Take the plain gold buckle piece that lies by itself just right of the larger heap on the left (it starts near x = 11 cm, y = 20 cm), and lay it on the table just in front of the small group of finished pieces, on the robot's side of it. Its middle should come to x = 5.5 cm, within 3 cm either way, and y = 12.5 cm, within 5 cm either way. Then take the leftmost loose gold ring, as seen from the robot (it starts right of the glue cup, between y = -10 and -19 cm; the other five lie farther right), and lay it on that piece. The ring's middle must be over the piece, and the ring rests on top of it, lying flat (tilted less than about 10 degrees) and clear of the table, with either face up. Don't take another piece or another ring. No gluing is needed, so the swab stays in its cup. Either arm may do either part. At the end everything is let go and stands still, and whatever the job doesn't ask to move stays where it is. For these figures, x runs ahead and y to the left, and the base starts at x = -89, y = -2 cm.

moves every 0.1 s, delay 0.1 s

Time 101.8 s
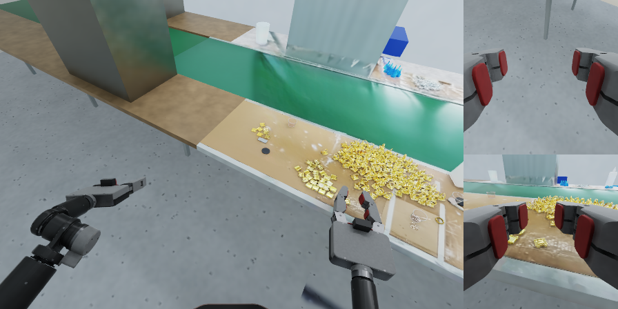C548 R600659350533515593594500467047e613623221 L392688382499568574600500502105e391622246 E500548

R499515496500485500500
R501516495500483499500
R501517496499482499500
R501515500500490498500
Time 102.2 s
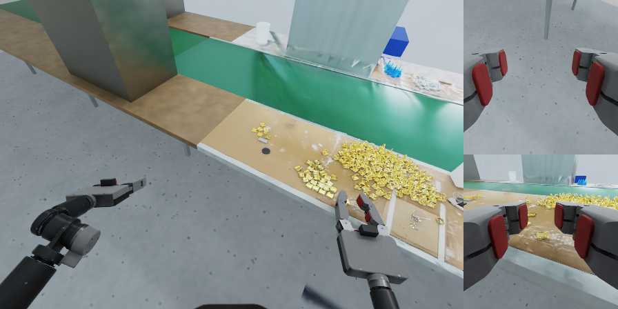C548 R600664350513514598599502486046e626618222 L392688382499568574600500502105e391622246 E500548

R502513503500498498500
R500509504500500500505
R501505504
R500504503
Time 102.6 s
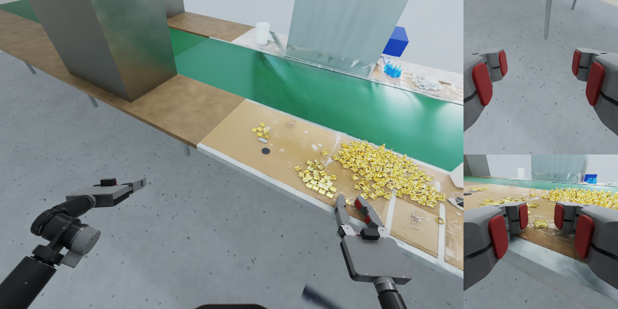C548 R601669350508515599600500492046e631616225 L392688382499568574600500502105e391622246 E500548

R500503501
R500503500500500500505
R500503501
R500502501
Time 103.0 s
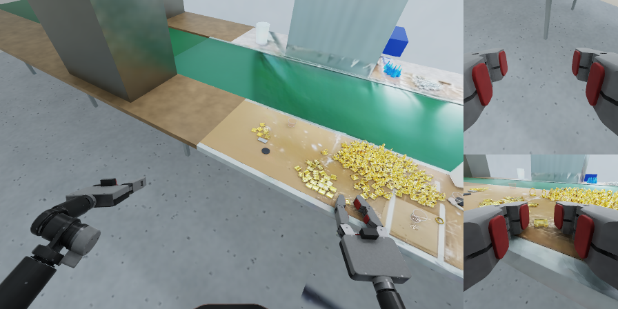C548 R600670351508514599600501492045e630616226 L392688382499568574600500502105e391622246 E500548

hold
hold
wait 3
R500501500500500500474
R500501500500500500474
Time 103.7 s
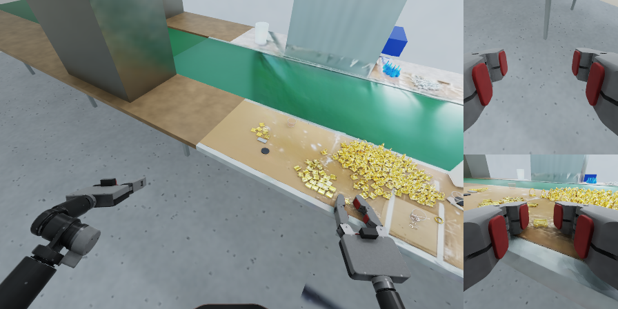C548 R600670351508514599600501492034e630616226 L392688382499568574600500502105e391622246 E500548

hold
R500501500500500500505
hold
hold
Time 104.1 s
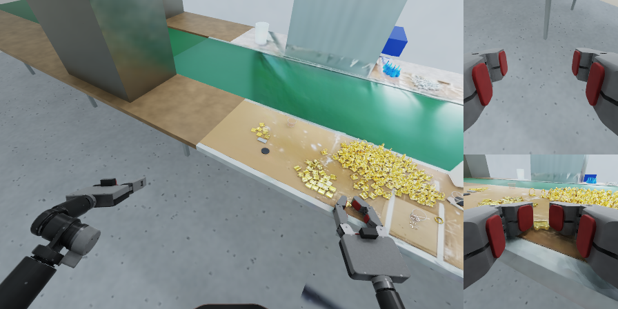C548 R600670351508514599600500492018e630617226 L392688382499568574600500502105e391622246 E500548

hold
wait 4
R500494500
R500488500
R506486499500503500500
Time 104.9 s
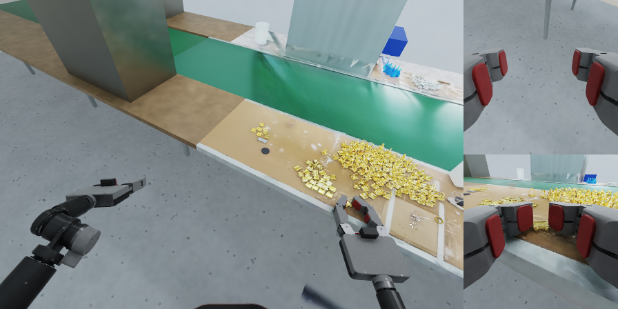C548 R601669351508514599600500491017e630616225 L392688382499568574600500502105e391622246 E500548

R511485498500506500500
R519492497500510500500
R526500496500513501500
R519509497500508501500
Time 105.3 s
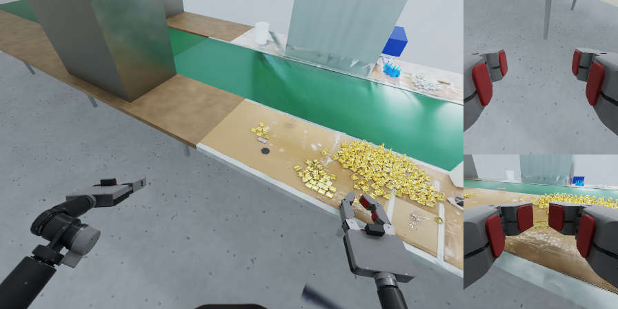C548 R607664350519514597598500480017e628617223 L392688382499568574600500502105e391622246 E500548

R512515498500504500500
R506512499
R501506501
R500505500
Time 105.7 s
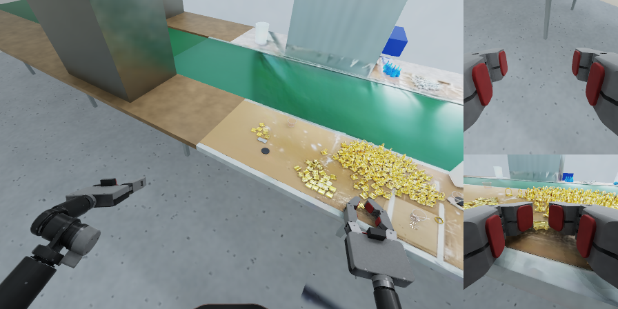C548 R611669349525515596597499475017e624619223 L392688382499568574600500502105e391622246 E500548

R500504500
R500502501
hold
hold
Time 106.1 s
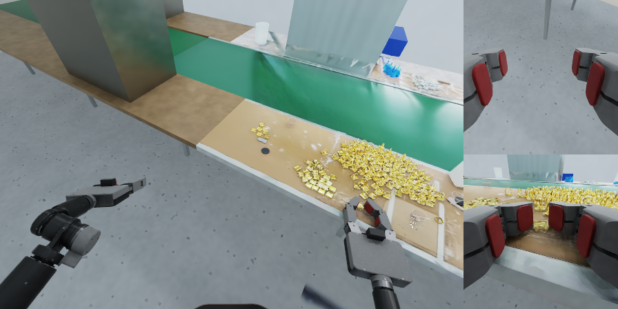C548 R611670349525514596597500474017e624619223 L392688382499568574600500502105e391622246 E500548

hold
R500500500500500500516
R500500500500500500516
R500500500500500500511
R500499500500500500505
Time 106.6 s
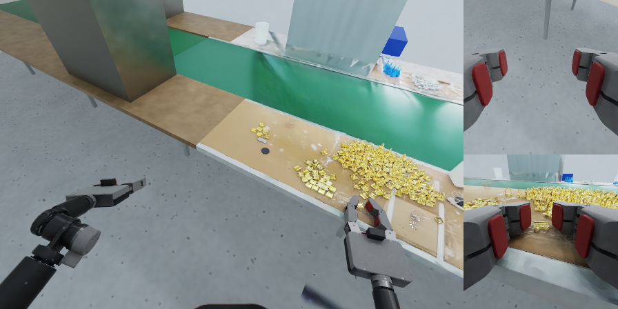C548 R611670349525514596597500474034e624619223 L392688382499568574600500502105e391622246 E500548

hold
R500498500
R499490498
R498483496
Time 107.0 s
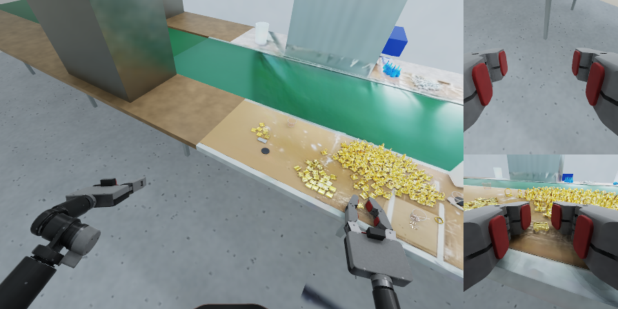C548 R612669349526514596597500474037e625619222 L392688382499568574600500502105e391622245 E500548

R509485483
R520488470
R523489465
R522489466
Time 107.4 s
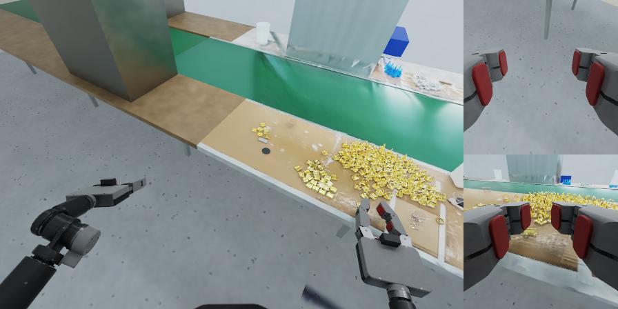C548 R617663341526514596597500474037e631614216 L392688382499568574600500502105e391622246 E500548

R532491467501499500500
R542494468502499500500
R545495468502500498500
R543497468502500498505
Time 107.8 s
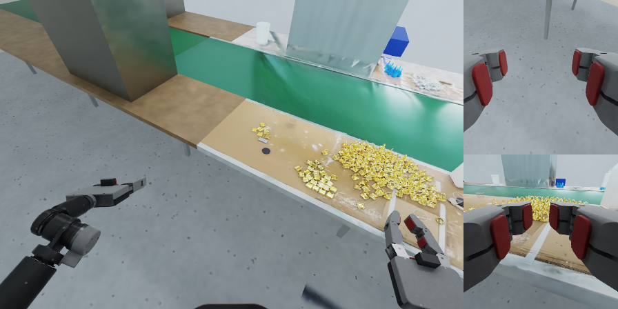C548 R632658327525512596597501474035e642603210 L392688382499568574600500502105e391622246 E500548

R543496468502499499500
R545495468502499499500
R538499489
R531502511500500499507
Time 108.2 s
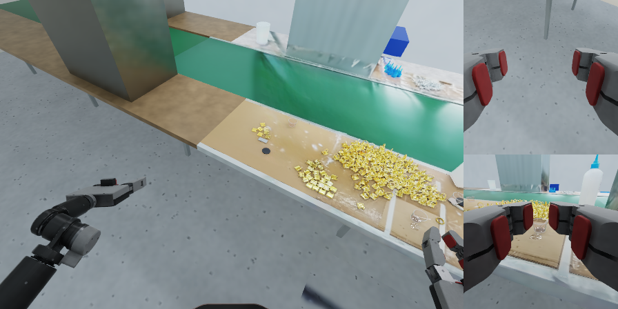C548 R651657314525509596597501475034e649595208 L392688382499568574600500502105e391622246 E500548

R530500519
R530501519
R523502517500500500505
R517502516
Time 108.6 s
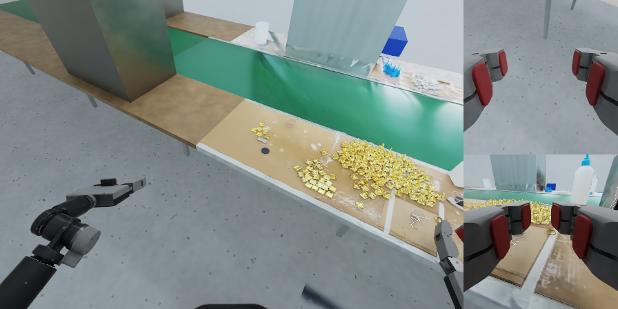C548 R663658321525508596597500475038e652593214 L392688382499568574600500502105e391622246 E500548

R514503515
R514503515
R508502509500500500507
R501499502
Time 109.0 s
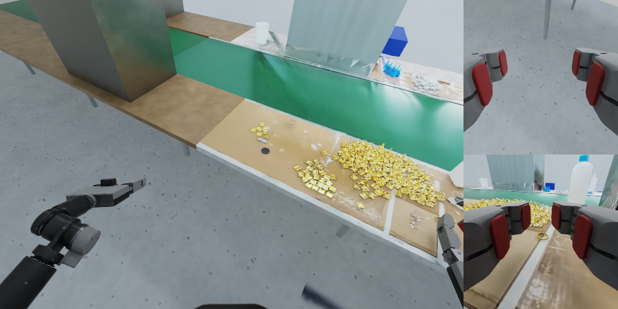C548 R670659327525508596597500475038e653593217 L392688382499568574600500502105e391622246 E500548

hold
hold
hold
hold
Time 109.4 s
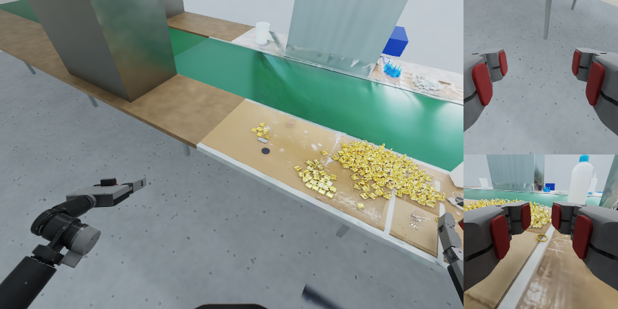C548 R670659327525508596597500475036e653593218 L392688382499568574600500502105e391622246 E500548

hold
R500501500500500500506
hold
hold
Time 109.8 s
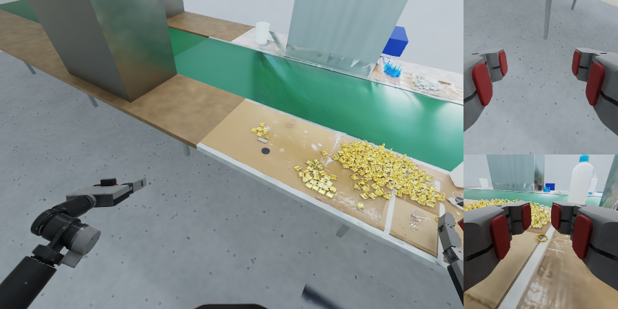C548 R670659327525508596597500475034e653593218 L392688382499568574600500502105e391622246 E500548

R499500500500500500505
hold
hold
hold
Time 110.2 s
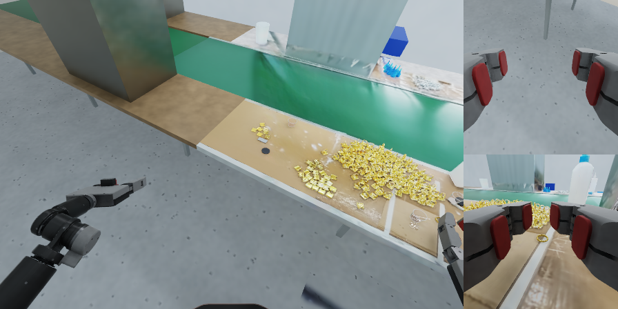C548 R670659327525508596597500475033e653593218 L392688382499568574600500502105e391622246 E500548

R500500500500500500507
hold
hold
hold
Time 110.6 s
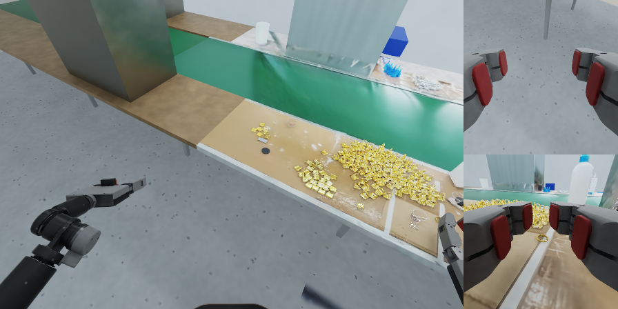C548 R670659327525508596597500475034e653593218 L392688382499568574600500502105e391622246 E500548

hold
hold
hold
R500501500500500500506
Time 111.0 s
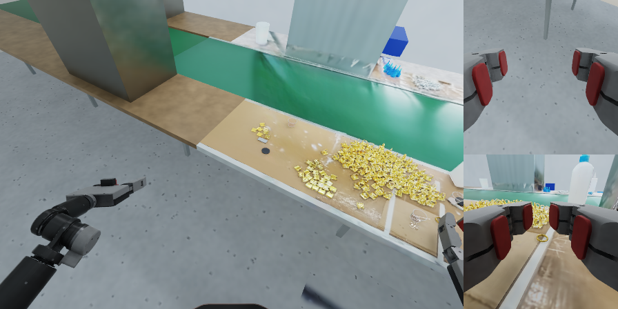C548 R670659327525508596597500475035e653593218 L392688382499568574600500502105e391622246 E500548

hold
hold
hold
hold
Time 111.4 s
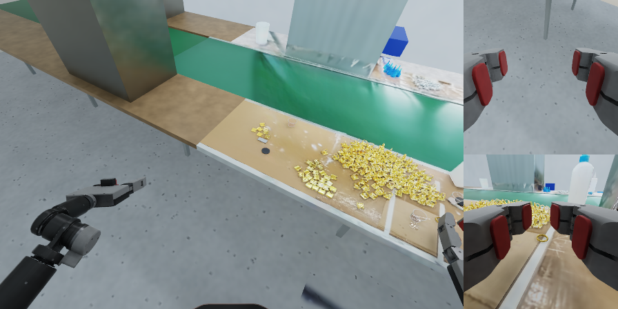C548 R670659327525508596597500475037e653593218 L392688382499568574600500502105e391622246 E500548

hold
hold
R500500500500500500506
hold
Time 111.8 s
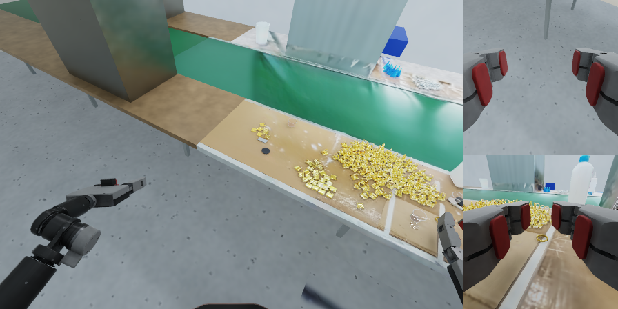C548 R670659327525508596597500475039e653593218 L392688382499568574600500502105e391622246 E500548

hold
hold
hold
hold
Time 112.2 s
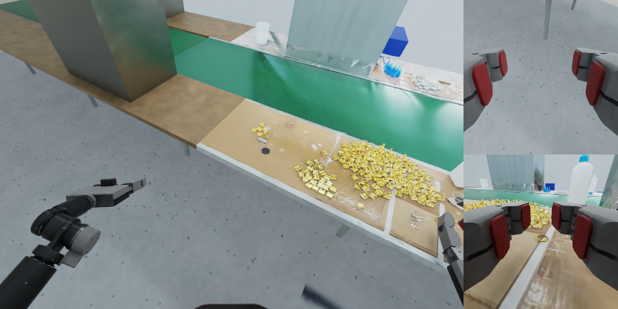C548 R670659327525508596597500475038e653593218 L392688382499568574600500502105e391622246 E500548

hold
R500500500500500500506
hold
hold
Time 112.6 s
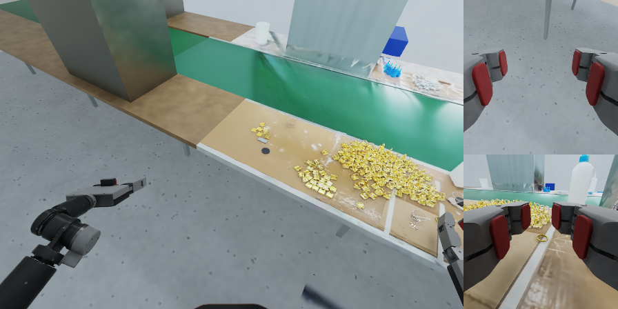C548 R670659327525508596597500475036e653593218 L392688382499568574600500502105e391622246 E500548

hold
hold
hold
hold
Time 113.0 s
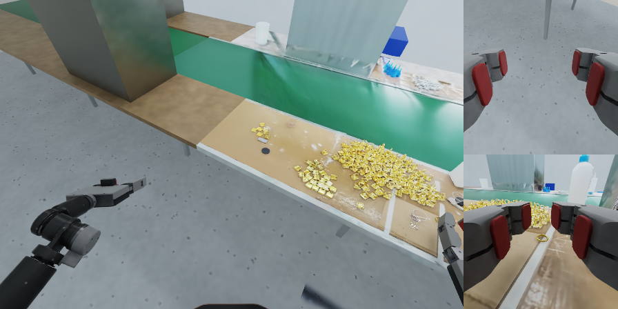C548 R670659327525508596597500475034e653593218 L392688382499568574600500502105e391622246 E500548

R500501500500500500506
hold
hold
hold
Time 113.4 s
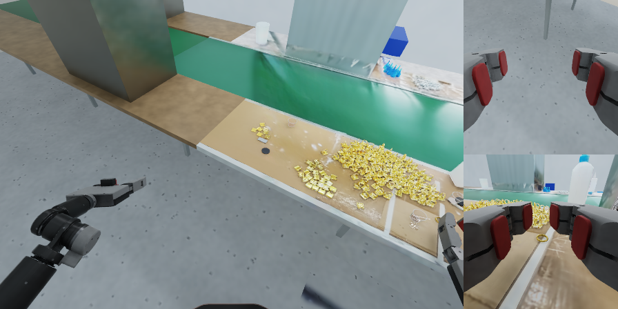C548 R670659327525508596597501475033e653593218 L392688382499568574600500502105e391622246 E500548

R500500500500500500505
hold
hold
R500501500500500500506
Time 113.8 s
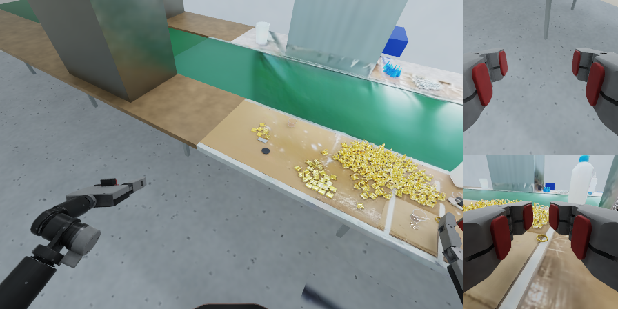C548 R670659327525508596597501475034e653593218 L392688382499568574600500502105e391622246 E500548

hold
hold
hold
R500500500500500500506
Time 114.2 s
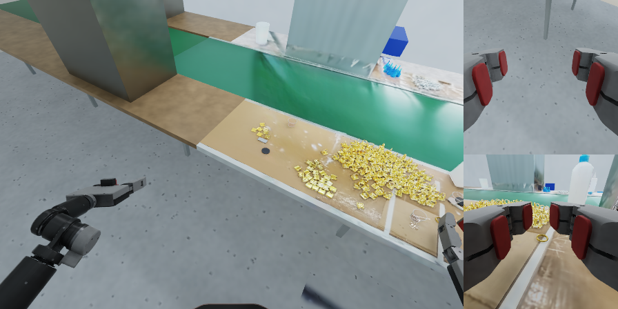C548 R670659327525508596597501475036e653593218 L392688382499568574600500502105e391622246 E500548

hold
hold
R500500500500500500505
hold
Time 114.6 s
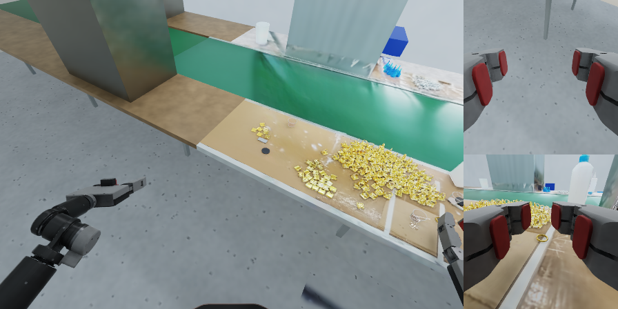C548 R670659327525508596597501475038e653593218 L392688382499568574600500502105e391622246 E500548

hold
hold
R500501500500500500505
hold
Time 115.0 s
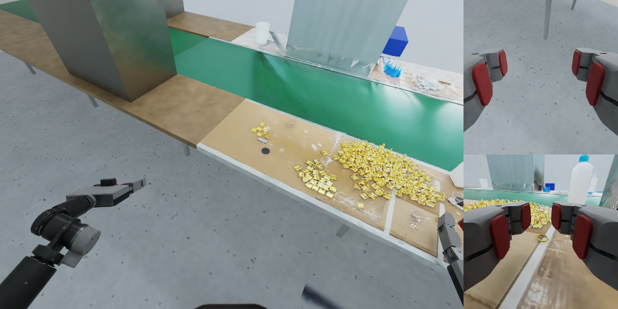C548 R670659327525508596597501475037e653593218 L392688382499568574600500502105e391622246 E500548

hold
R500500500500500500507
hold
hold
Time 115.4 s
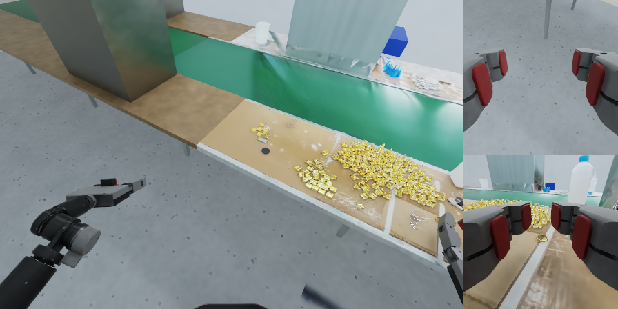C548 R670659327525508596597501475034e653593218 L392688382499568574600500502105e391622246 E500548

R500501500500500500505
R500500501500500500505
hold
hold
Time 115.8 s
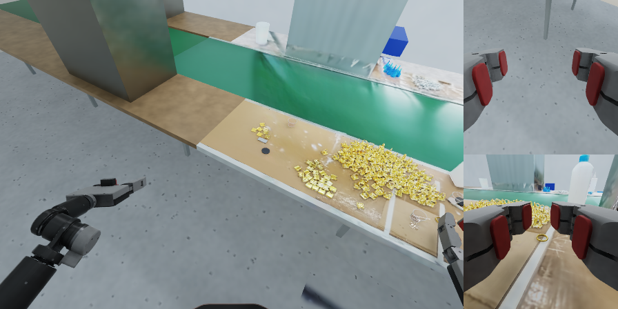C548 R670659327525508596597501475033e653593218 L392688382499568574600500502105e391622246 E500548

R500501500500500500507
hold
hold
hold
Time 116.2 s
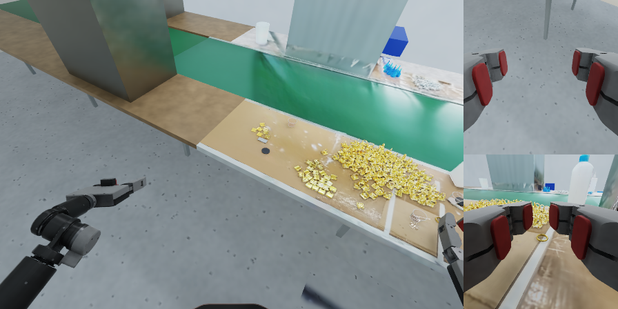C548 R670659327525508596597501475034e653593218 L392688382499568574600500502105e391622246 E500548

hold
hold
hold
R500500500500500500506
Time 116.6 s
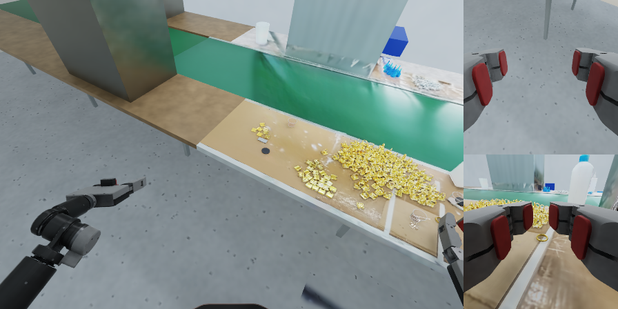C548 R670659327525508596597501475035e653593218 L392688382499568574600500502105e391622246 E500548

hold
hold
hold
R500500500500500500505
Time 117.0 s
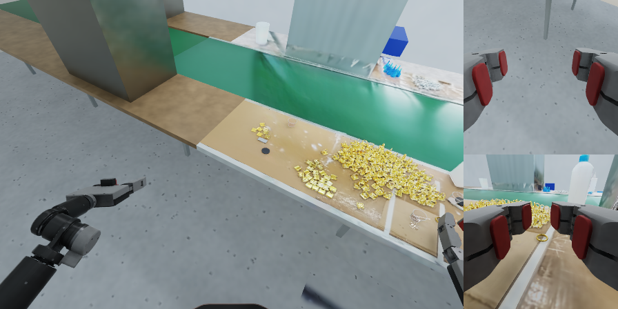C548 R670659327525508596597501475037e653593218 L392688382499568574600500502105e391622246 E500548

hold
hold
R500501500500500500505
hold
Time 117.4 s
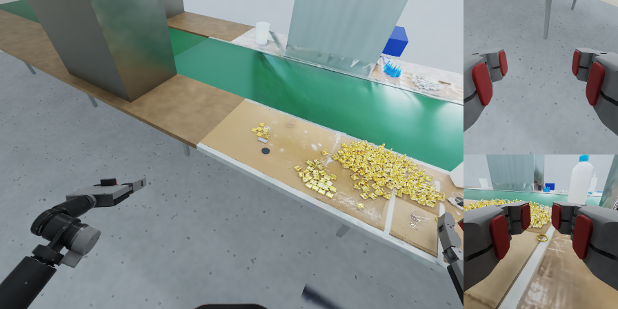C548 R670659327525508596597501475039e653593218 L392688382499568574600500502105e391622246 E500548

hold
hold
hold
hold
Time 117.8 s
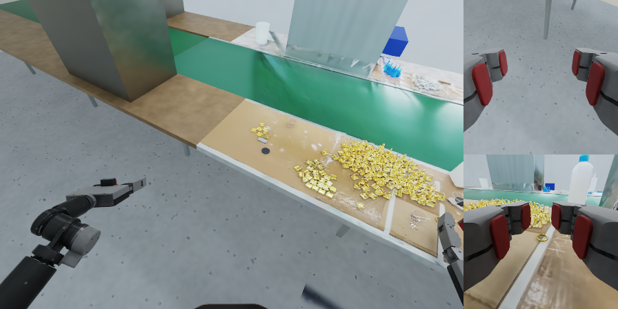C548 R670659327525508596597501475037e653593218 L392688382499568574600500502105e391622246 E500548

hold
R500500500500500500507
hold
hold
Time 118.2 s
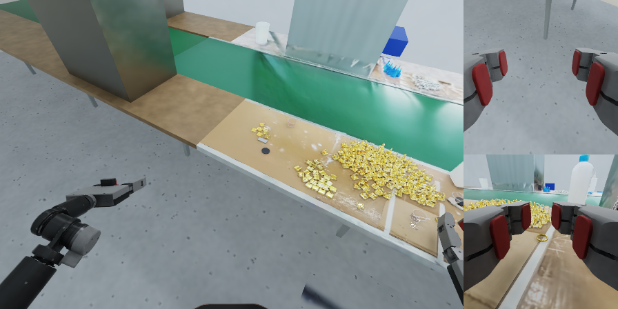C548 R670659327525508596597501475035e653593218 L392688382499568574600500502105e391622246 E500548

hold
hold
hold
hold
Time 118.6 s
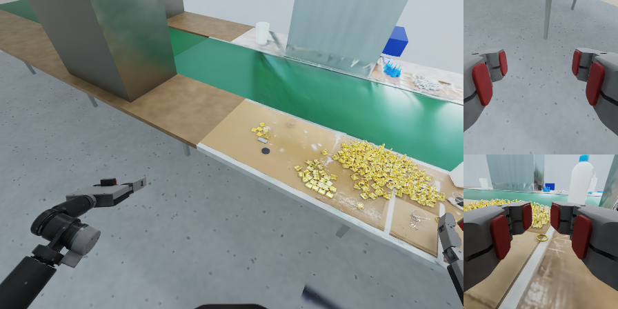C548 R670659327525508596597501475033e653593218 L392688382499568574600500502105e391622246 E500548

R500500500500500500507
hold
hold
hold
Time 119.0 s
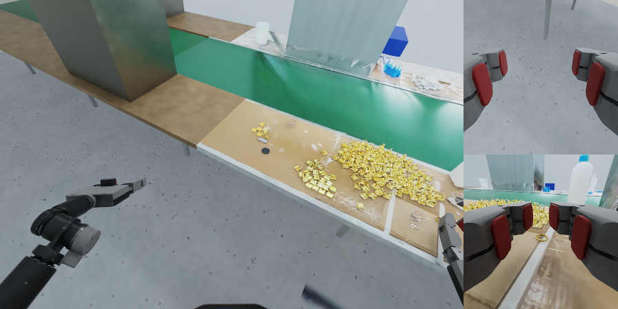C548 R670659327525508596597501474034e653593218 L392688382499568574600500502105e391622246 E500548

hold
hold
hold
R500501500500500500505
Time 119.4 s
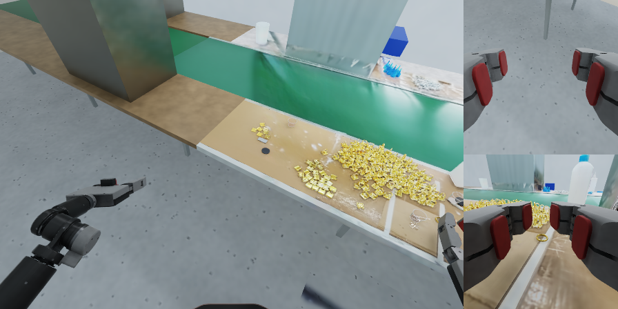C548 R670659327525508596597501474036e653593218 L392688382499568574600500502105e391622246 E500548

hold
hold
R500500500500500500505
hold
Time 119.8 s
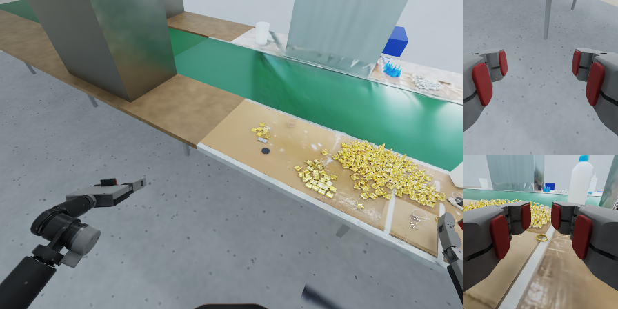C548 R670659327525508596597501475038e653593218 L392688382499568574600500502105e391622246 E500548

hold
hold
R501500500500500500505
hold
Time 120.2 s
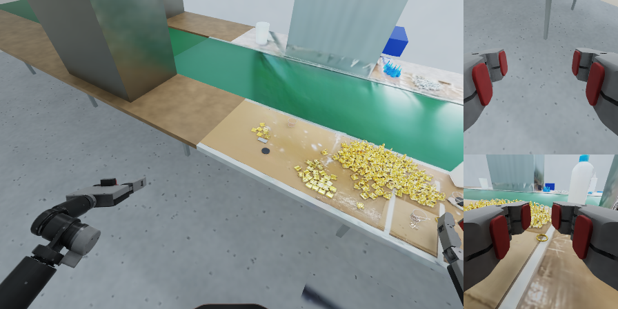C548 R670659327525508596597501475037e653593218 L392688382499568574600500502105e391622246 E500548

hold
R500500500500500500507
hold
hold
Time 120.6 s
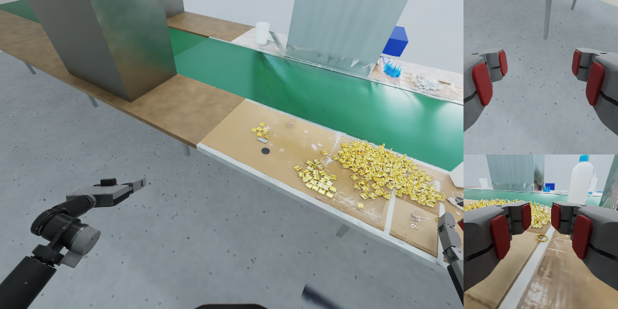C548 R670659327525508596597500475034e653593218 L392688382499568574600500502105e391622246 E500548

R500501500500500500505
hold
hold
hold
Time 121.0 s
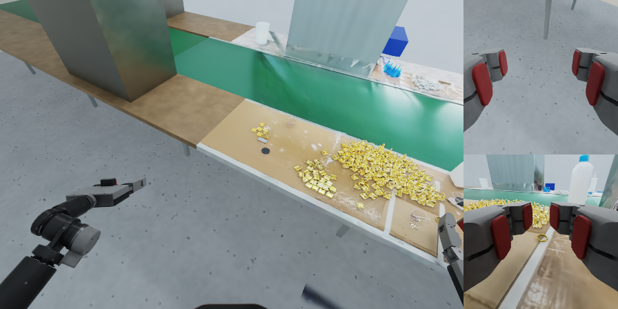C548 R670659327525508596597500475032e653593218 L392688382499568574600500502105e391622246 E500548

R500500500500500500507
hold
hold
R500500500500500499505
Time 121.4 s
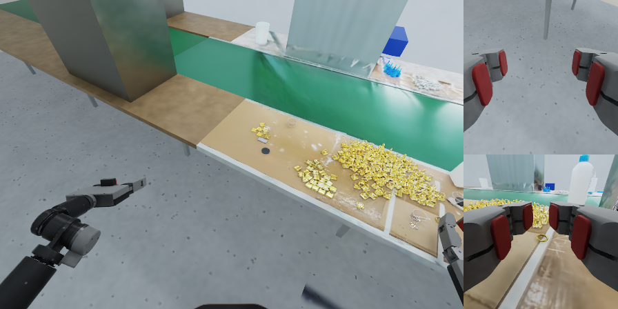C548 R670659327525508596597500475034e653593218 L392688382499568574600500502105e391622246 E500548

hold
hold
hold
R500500500500500500505
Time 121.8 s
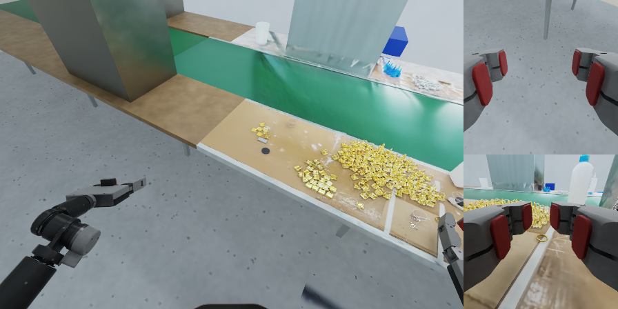C548 R670659327525508596597500475036e653593218 L392688382499568574600500502105e391622246 E500548

hold
hold
R500501500500500500507
hold
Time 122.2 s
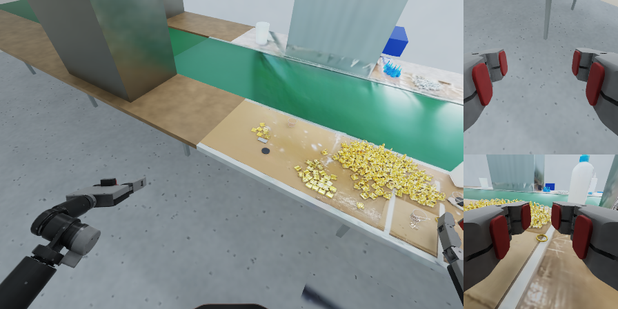C548 R670659327525508596597500475037e653593218 L392688382499568574600500502105e391622246 E500548

hold
R500500500500500500506
hold
hold
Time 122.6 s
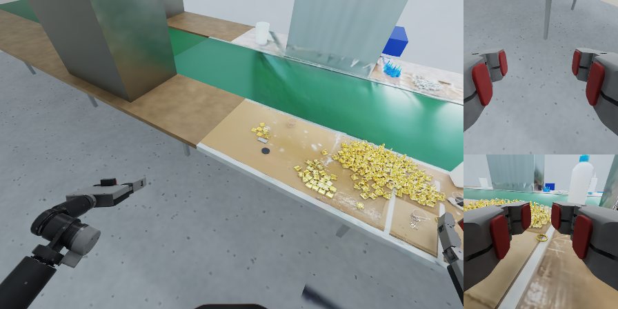C548 R670659327525508596597500475035e653593218 L392688382499568574600500502105e391622246 E500548

hold
hold
hold
hold
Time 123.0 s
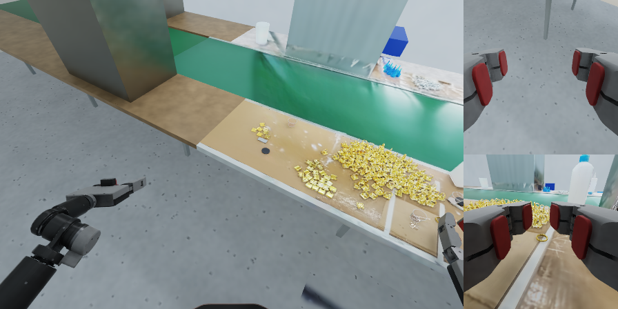C548 R670659327525508596597500475032e653593218 L392688382499568574600500502105e391622246 E500548

R500500500500500500507
hold
hold
R500501500500500500505
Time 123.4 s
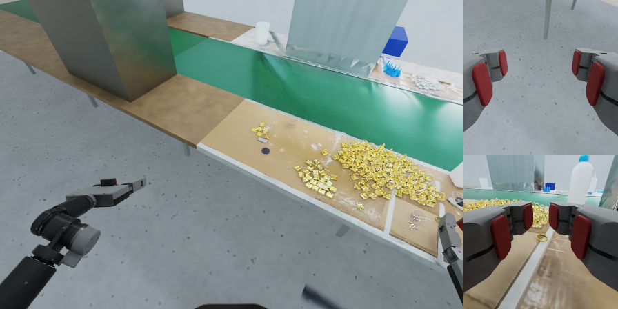C548 R670659327525508596597500475034e653593218 L392688382499568574600500502105e391622246 E500548

hold
hold
hold
R500500500500500500505
